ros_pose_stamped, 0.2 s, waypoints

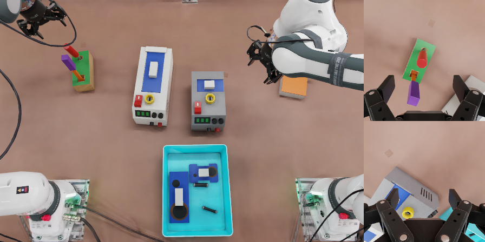R 412 -232 246, -3 12 -99, -80 -60 -5, 79. L 577 499 280, 13 -4 -99, 52 -85 10, 88. Camera -38 27 1054, 32 1 -95, -1 -100 -1
right_pose: {position: {x: 0.4121, y: -0.2323, z: 0.2458}, orientation: {x: -0.894, y: 0.445, z: 0.042, w: 0.047}}
right_gripper: {position: 0.0790}
left_pose: {position: {x: 0.5769, y: 0.4986, z: 0.2804}, orientation: {x: 0.960, y: 0.271, z: 0.059, w: 0.036}}
left_gripper: {position: 0.0876}

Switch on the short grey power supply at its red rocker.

right_pose: {position: {x: 0.4166, y: -0.2759, z: 0.2680}, orientation: {x: -0.911, y: 0.411, z: 0.014, w: 0.027}}
right_gripper: {position: 0.0855}
left_pose: {position: {x: 0.5774, y: 0.4992, z: 0.2813}, orientation: {x: 0.960, y: 0.271, z: 0.062, w: 0.037}}
